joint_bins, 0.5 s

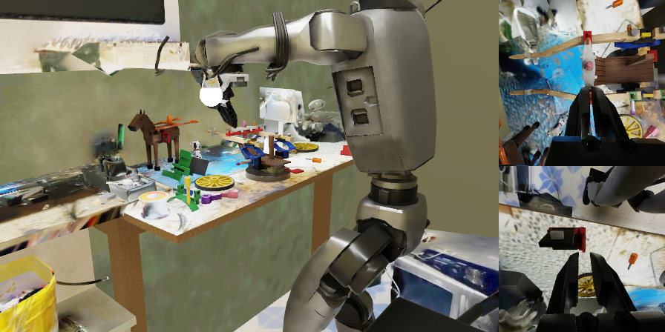R joints -87 -95 108 -15 -65 -49 11, 168 -255 64, 0 4 -100, -19 98 4, 14. L joints -89 45 -76 30 -29 15 -72, 320 49 115, -14 -47 -87, -97 24 3, 4. Camera -363 749 302, 64 -71 -29, -74 -67 0

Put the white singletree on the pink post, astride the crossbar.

128 128 128 128 128 128 128 47 129 128 128 128 128 127 129 0
